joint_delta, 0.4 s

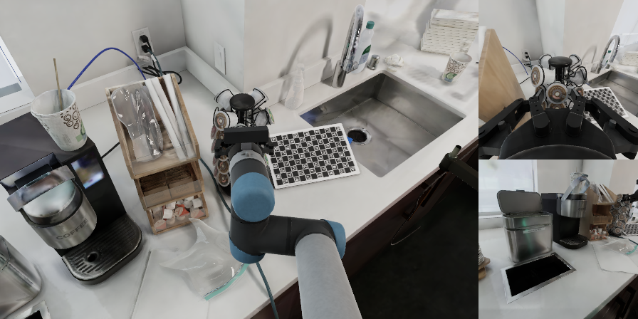R joints -225 -74 108 -192 -80 -4, 627 -372 293, 77 -52 -37, -55 -83 0, 60. Camera 152 2 886, 53 -41 -75, -61 -79 0

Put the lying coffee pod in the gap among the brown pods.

R445370588633548449510
